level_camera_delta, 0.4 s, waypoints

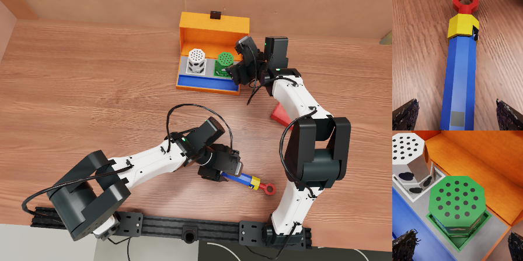R 143 707 475, -47 64 61, 79 0 61, 76. L 105 755 121, 66 71 -24, -33 -1 -94, 63. Camera 814, 1 95 32, 100 -1 0

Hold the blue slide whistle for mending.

R495493500503497501499 L529528488501504501499
